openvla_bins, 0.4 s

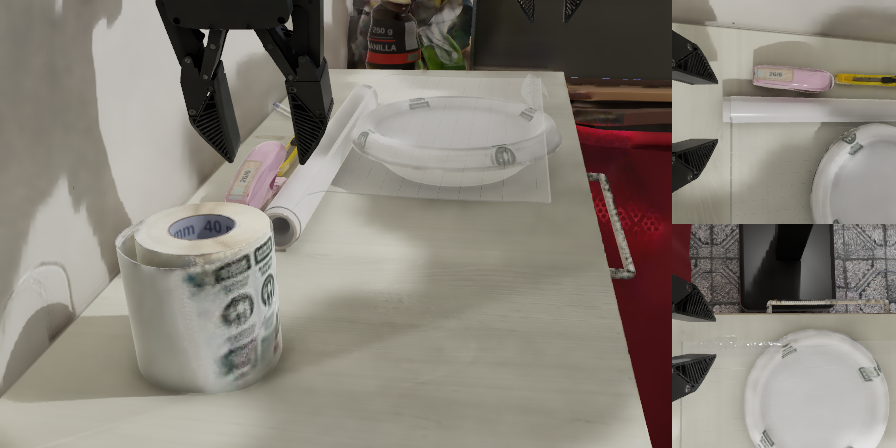R 229 -228 898, 2 97 25, -98 -3 20, 29. L -50 -59 621, 10 73 68, 98 4 -20, 51. Camera 286, -3 -92 -40

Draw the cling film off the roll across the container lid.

128 113 124 128 128 128 74 126 113 121 128 128 129 128
